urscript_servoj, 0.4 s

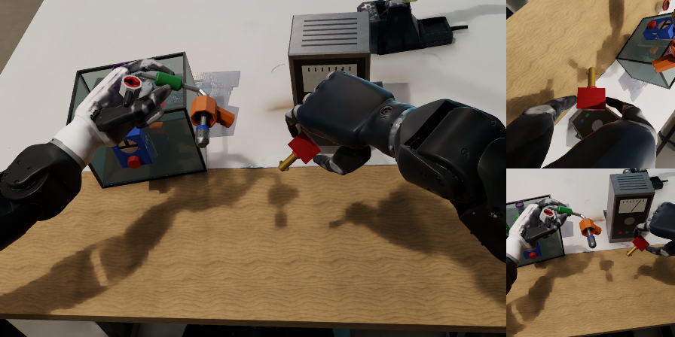R joints -47 -44 28 -20 -28 -5 39, 442 -99 218, 20 48 -85, 46 72 52, 34, tips -19 73 181, -21 131 190, -26 87 129, -44 91 126, -64 96 121. L joints -41 40 -40 -15 -55 9 28, 486 81 283, 11 -94 31, 99 14 7, 17, tips 10 99 157, 9 149 162, 19 114 109, 37 109 105, 54 114 103. Camera 12 -189 710, 60 23 -76, 19 -97 -14
servoj([-0.8275, -0.7651, 0.4896, -0.3559, -0.4882, -0.0895, 0.6871]) # right
rq_move(153) # right
set_thumb([-0.019, 0.073, 0.181]) # right
set_index([-0.021, 0.131, 0.190]) # right
set_middle([-0.026, 0.087, 0.129]) # right
set_ring([-0.044, 0.091, 0.126]) # right
set_little([-0.064, 0.096, 0.121]) # right
servoj([-0.7072, 0.6916, -0.7009, -0.2543, -0.9641, 0.1589, 0.4853]) # left
rq_move(199) # left
set_thumb([0.010, 0.099, 0.157]) # left
set_index([0.009, 0.149, 0.162]) # left
set_middle([0.019, 0.114, 0.109]) # left
set_ring([0.037, 0.109, 0.105]) # left
set_little([0.054, 0.114, 0.103]) # left

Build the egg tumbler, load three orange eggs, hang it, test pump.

servoj([-0.9708, -0.7487, 0.4963, -0.3719, -0.5440, -0.2394, 0.6304]) # right
rq_move(255) # right
servoj([-0.7088, 0.6926, -0.7053, -0.2538, -0.9657, 0.1557, 0.4869]) # left
rq_move(255) # left
set_ring([0.036, 0.109, 0.105]) # left
